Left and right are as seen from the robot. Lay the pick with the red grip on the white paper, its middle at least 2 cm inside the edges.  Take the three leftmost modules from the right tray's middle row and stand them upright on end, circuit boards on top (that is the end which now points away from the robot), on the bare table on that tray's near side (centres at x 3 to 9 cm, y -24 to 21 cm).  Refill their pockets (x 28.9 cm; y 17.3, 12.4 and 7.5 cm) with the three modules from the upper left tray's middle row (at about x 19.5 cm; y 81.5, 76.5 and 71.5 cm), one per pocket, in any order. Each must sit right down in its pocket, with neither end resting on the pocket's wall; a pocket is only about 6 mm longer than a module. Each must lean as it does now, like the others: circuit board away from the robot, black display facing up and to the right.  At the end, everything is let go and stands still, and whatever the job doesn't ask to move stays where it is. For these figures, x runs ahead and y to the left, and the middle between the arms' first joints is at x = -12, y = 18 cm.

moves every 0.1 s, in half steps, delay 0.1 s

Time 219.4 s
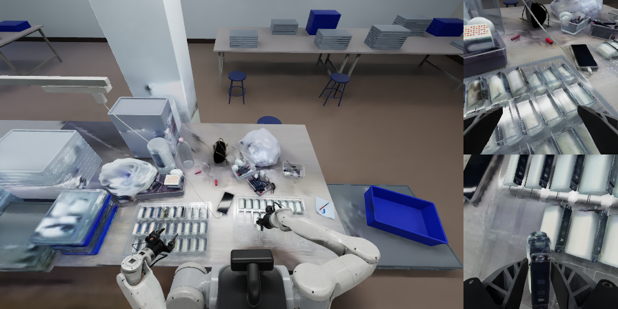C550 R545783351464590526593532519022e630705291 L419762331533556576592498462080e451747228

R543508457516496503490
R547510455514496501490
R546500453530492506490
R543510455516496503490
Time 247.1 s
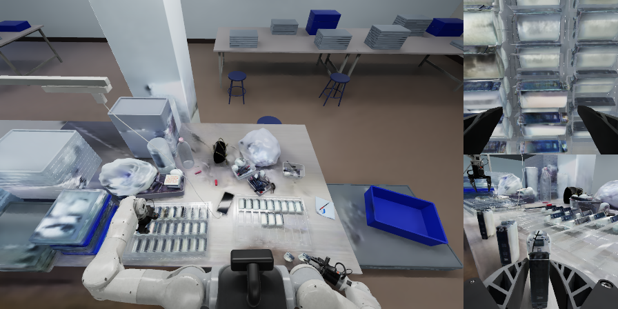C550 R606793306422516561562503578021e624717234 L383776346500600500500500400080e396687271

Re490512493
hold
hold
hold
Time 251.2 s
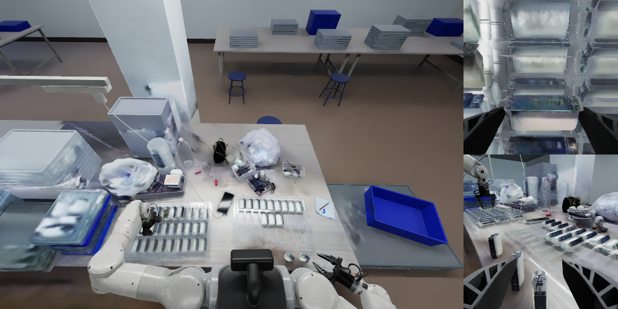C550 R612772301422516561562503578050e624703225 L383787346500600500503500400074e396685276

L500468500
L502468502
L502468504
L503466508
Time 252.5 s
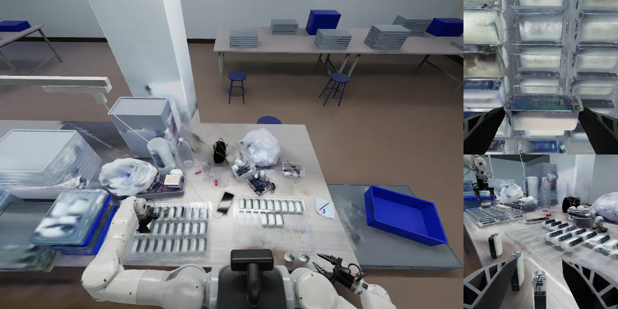C550 R612772301422516561562503578050e624703225 L383776346500600501503501400074e396686271

L517496511500500498490e501494508
L559482542506504494490e502484522
L615460577513510489490e507468539
L664440588515514487490e512452553
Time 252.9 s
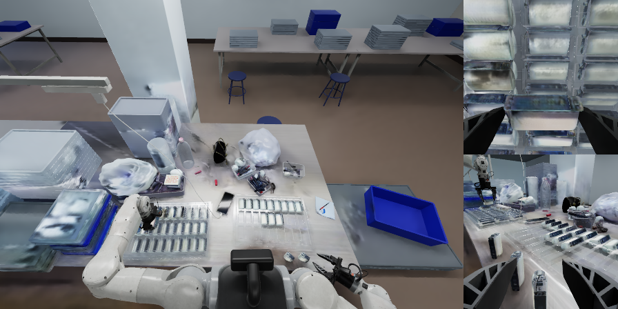C550 R612772301422516561562503578050e624703225 L392774351503600503502503400074e396684274

L693430578513516487490e520436560
L703428545509514491490e530422560
L688436506502510496490e538410553
L659448467494508502490e545406543
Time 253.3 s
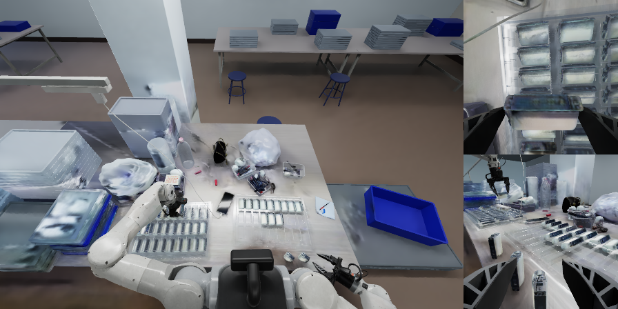C550 R612772301422516561562503578050e624703225 L431760364513599511496511401074e401670285

L619462440489502509490e550406532
L579474428489498517490e551414518
L544484425489496519490e548426507
L519490437491496517490e538444501
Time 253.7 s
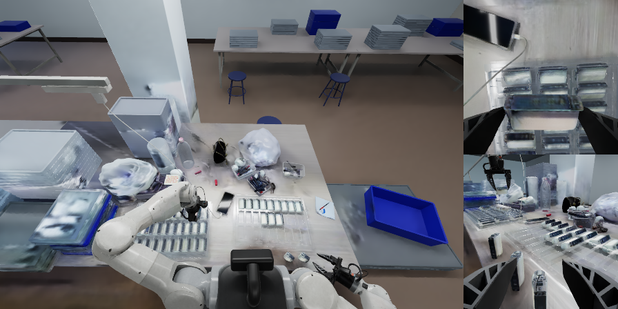C550 R612772301422516561562503578050e624703225 L454753352507600503496503400074e410653292

L503496460495496512490e524466498
L501498484e510486497
hold
hold
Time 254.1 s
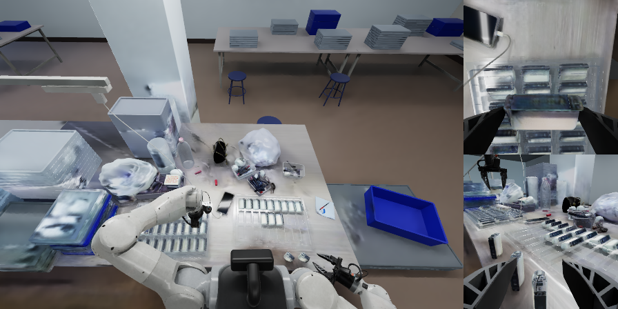C550 R612772301422516561562503578050e624703225 L456752345500600500498500400074e415646292

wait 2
L497500508e506498506
L494502526502498506490e518492521
L492504552503494512490e539488545
L503506574505492516490e561488569
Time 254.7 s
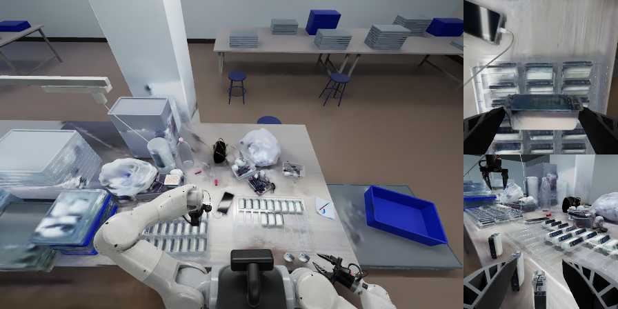C550 R612772301422516561562503578050e624703225 L455753348497600500500500400074e419645295

L523510592507494519490e580496586
L553520600507498517490e599510597
L593536601505502512490e615528603
L632552592505504508490e627550601
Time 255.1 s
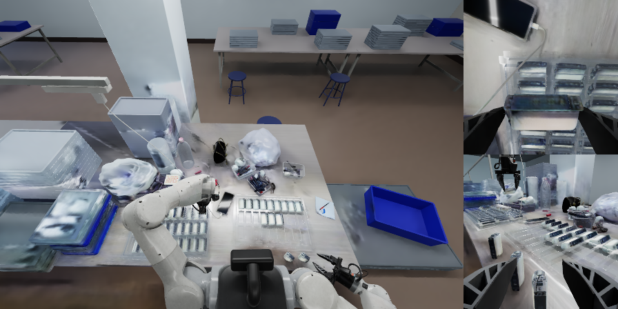C550 R612772301422516561562503578050e624703225 L462755367485599505503505400074e436646311

L673568569504506500490e636568590
L704580535500508494490e637582572
L720586502497510488490e632590554
L723584470493508483490e622592533
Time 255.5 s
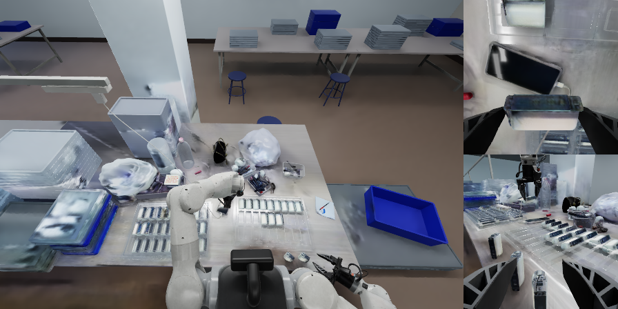C550 R612772301422516561562503578050e624703225 L492766379484598508500508400074e460656327

L704572449491506481490e607586516
L677558439489504481490e588572502
L632540443491502485490e566554497
L581522464495502492490e538534495
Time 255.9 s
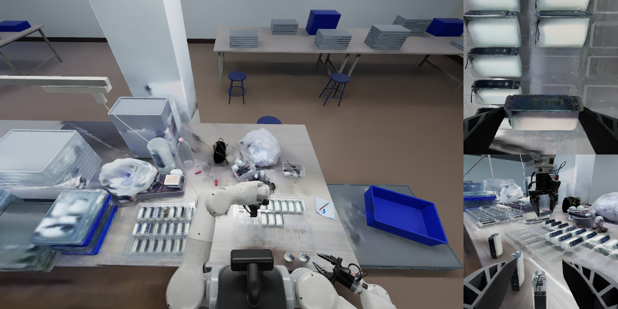C550 R612772301422516561562503578050e624703225 L536782369497600502496502400074e483673332

L531508486e514514499
L508502499
hold
hold
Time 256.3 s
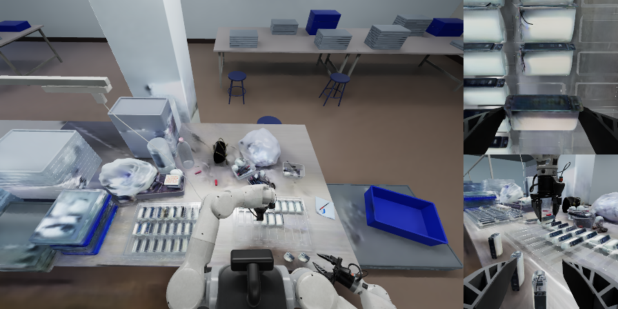C550 R612772301422516561562503578050e624703225 L543784365499600500495500400074e487677331

hold
L502510500
L504520498
L504524496
L500516498e521494493
L500514500e523490492
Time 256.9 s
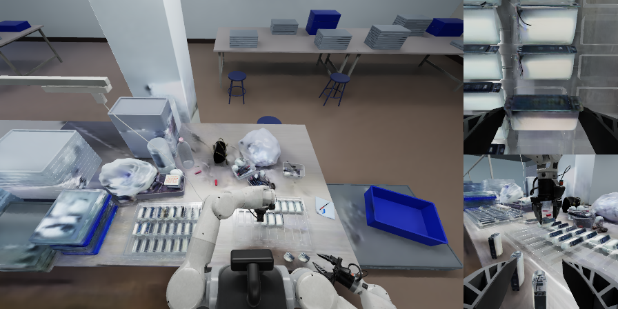C550 R612772301422516561562503578050e624703225 L544787364500600499496499400074e488679331

L495514508
L498516504
L500518498
L500514498
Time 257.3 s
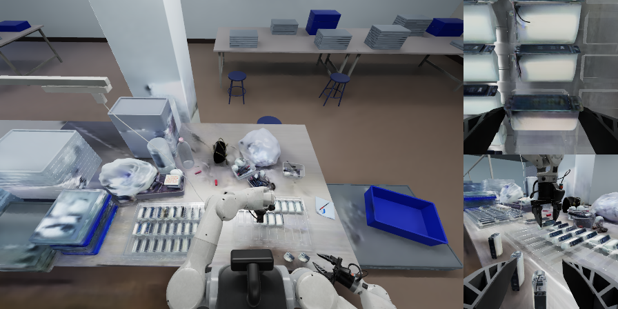C550 R612772301422516561562503578050e624703225 L544790365500600500496500400074e491679330

L500512500e512500495
L500512502e514498495
L498510506
L498508506
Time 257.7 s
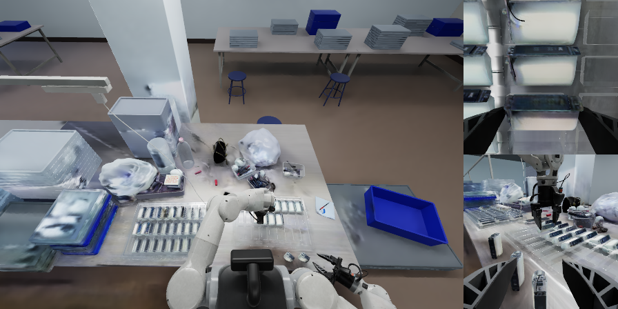C550 R612772301422516561562503578050e624703225 L544793364500600500496500400074e493680329

L500510500
L500510500
L500506500
L498506502
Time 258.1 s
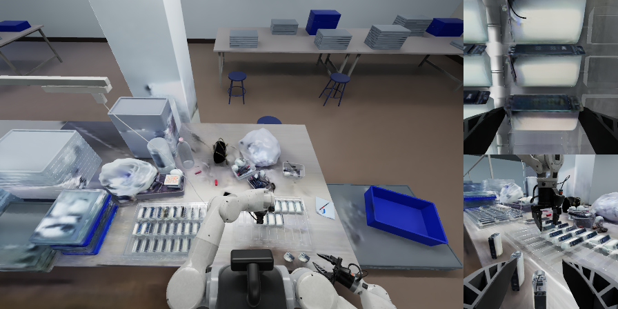C550 R612772301422516561562503578050e624703225 L544794364500600500496500400074e493681329

L498508502
L498510502
L500510502
L500508502
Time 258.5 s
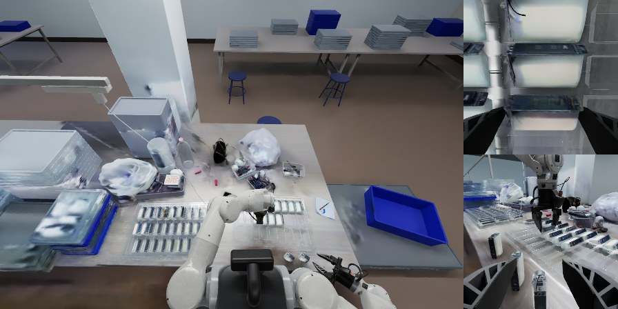C550 R612772301422516561562503578050e624703225 L544796364500600500496500400074e494682329

L500506500e508498497
L500508500e508498497
L498506504
L498504504
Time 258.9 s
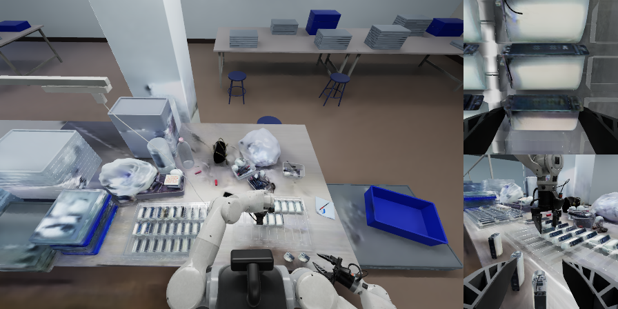C550 R612772301422516561562503578050e624703225 L544797364500600500496500400074e495683329

L498504502
L498504502
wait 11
L498504500500502500514
L498504500500502500508
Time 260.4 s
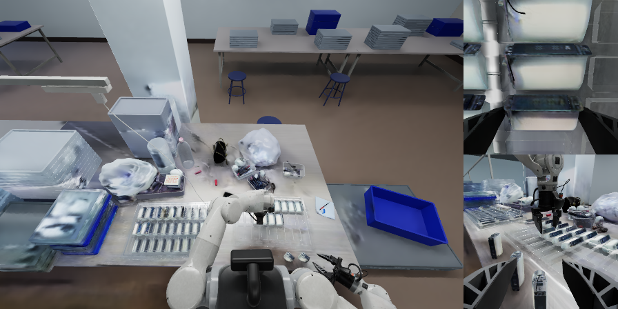C550 R612772301422516561562503578050e624703225 L544797365500600500496500400074e495683329

L498502500500500500505
hold
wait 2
L500488500
L500476500
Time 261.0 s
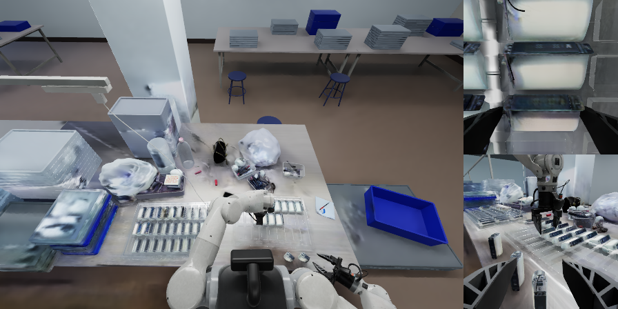C550 R612772301422516561562503578050e624703225 L544797365500600500496500400080e495683329

L500468500
L500468500
L502468500
L502468502
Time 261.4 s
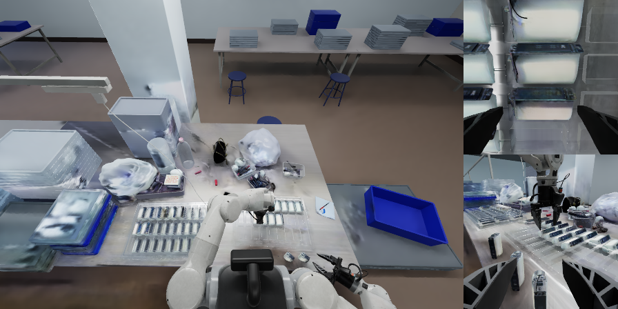C550 R612772301422516561562503578050e624703225 L544793365500600500496500400080e494679329

L502468502
L500468500
L500476500
L502488500
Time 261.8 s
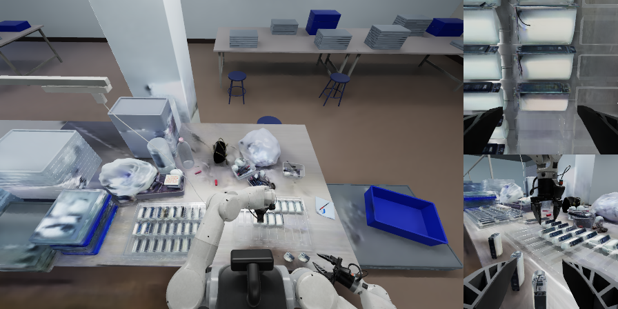C550 R612772301422516561562503578050e624703225 L544786365500600500496500400080e493674329

hold
hold
hold
L490496505e494494502
L456488521504500504500e478484504
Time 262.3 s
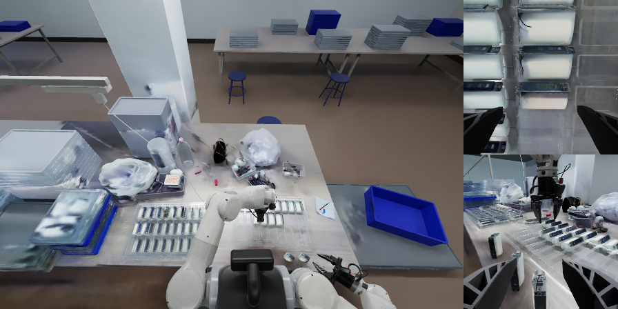C550 R612772301422516561562503578050e624703225 L544785365500600500496500400080e492673329

L407476543505496510500e455468509
L364460556507494515500e433452507
L331446558507494517500e414438502
L312434544505492514500e396428492
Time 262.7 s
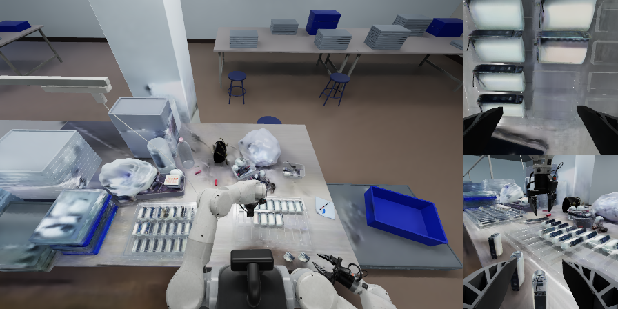C550 R612772301422516561562503578050e624703225 L528781372494600503497503400080e485668330

L300426526505490512500e381424479
L300424499501490510500e372424463
L316428473498492506500e370432446
L339436448496494502500e369442432
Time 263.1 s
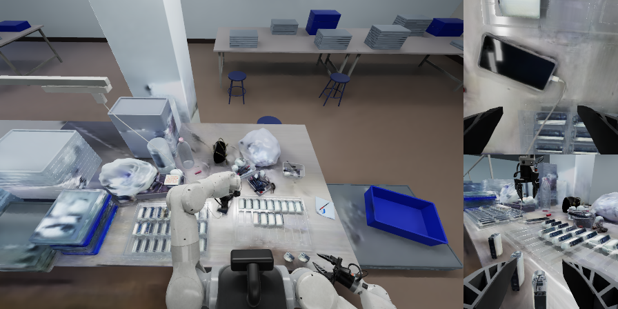C550 R612772301422516561562503578050e624703225 L483765376484599504503505400080e458652324

L369446426496496496500e372456418
L402460415497498490500e378470411
L436472411495502486500e392486410
L464480415495506484500e406500415
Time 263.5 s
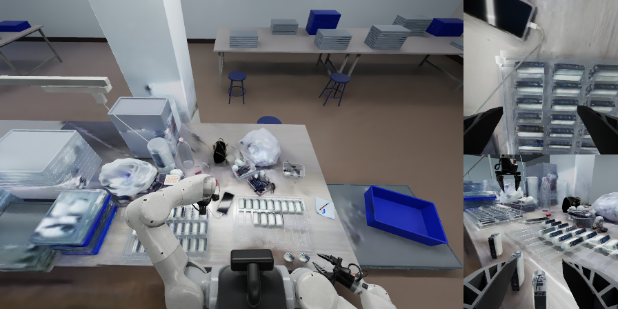C550 R612772301422516561562503578050e624703225 L458755361487599501504502400080e433644309

L485488427497508484500e421510424
L498492440499508486500e438514437
L505496454501506488500e455514453
L506498472501504492500e474510470
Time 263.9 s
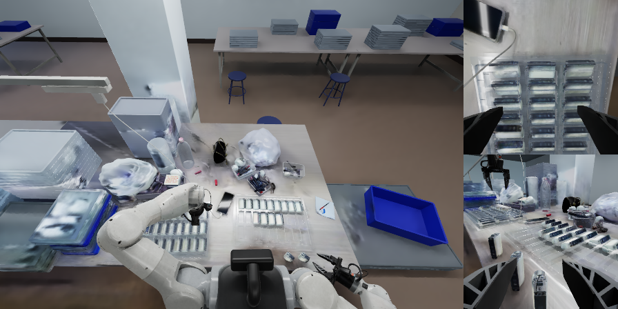C550 R612772301422516561562503578050e624703225 L455752348497600500499500400080e418645295

L503500488e491504487
hold
hold
hold
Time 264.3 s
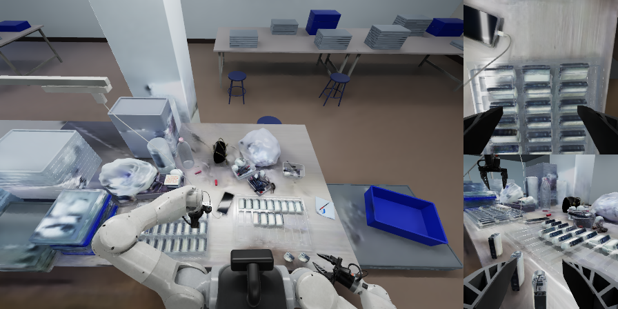C550 R612772301422516561562503578050e624703225 L456752345500600500498500400080e415647292

hold
L493502510502500498500e496504498
L476506532504498494500e490512497
L445512560509496491500e480524497
L408524576509492491500e472536494
L370536575509490491500e468544494
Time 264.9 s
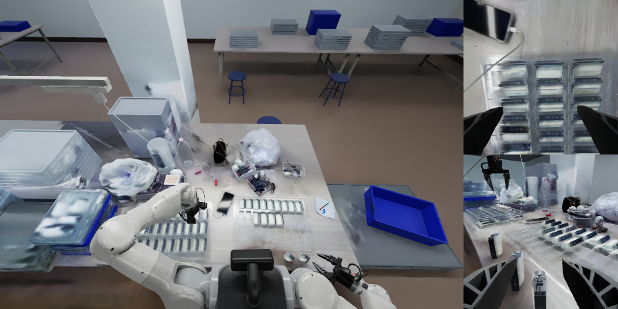C550 R612772301422516561562503578050e624703225 L449754354505600505498505400080e412650291

L333546560508492495500e465550487
L301556530504492500500e465554483
L288564493498492506500e467556482
L287568456493492510500e471554480
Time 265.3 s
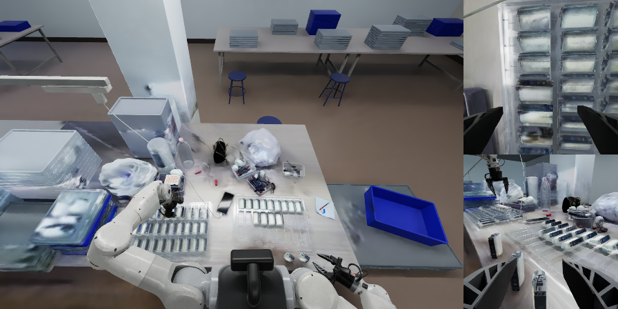C550 R612772301422516561562503578050e624703225 L415763364508599510501510400080e406660288

L303564429489494509500e476548478
L332554414487496509500e481540481
L373538421487496509500e485530483
L422522446492498505500e493520489
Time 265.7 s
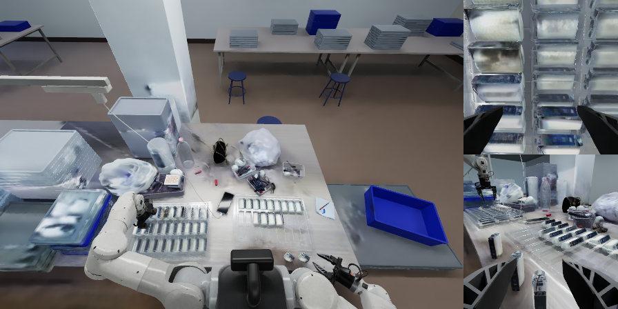C550 R612772301422516561562503578050e624703225 L378775350501600503502503400080e401668284

L467508480e496508498
L490502495
hold
hold
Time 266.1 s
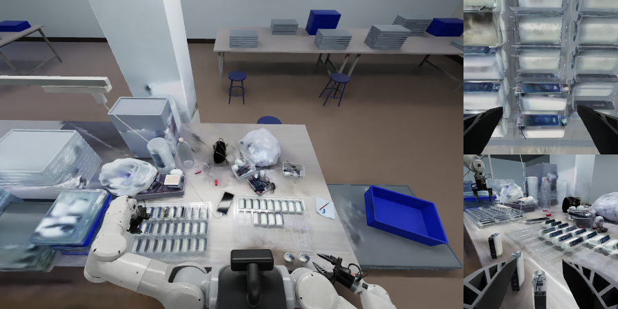C550 R612772301422516561562503578050e624703225 L371777345500600500503500400080e400671283

hold
L498512500
L498524500
L500530500
L500528500
L500520500
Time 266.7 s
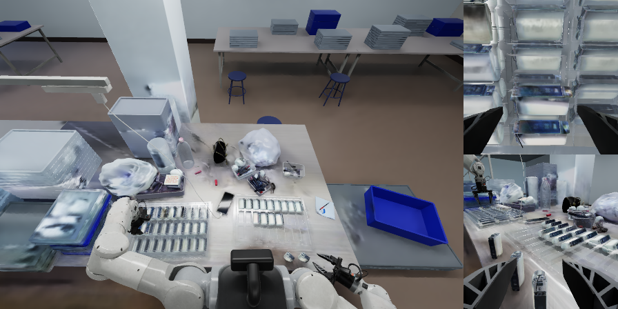C550 R612772301422516561562503578050e624703225 L371781345500600500503500400080e400672285

L500520502
L502524504
L500520500
L500514500
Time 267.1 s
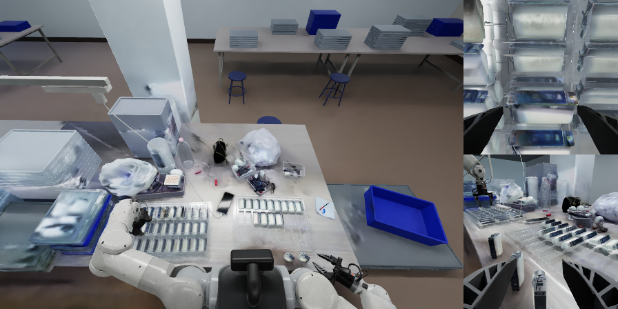C550 R612772301422516561562503578050e624703225 L371786345500600500503500400080e401674288

L500514502
L502510502
L500506502
L500502502500498500481
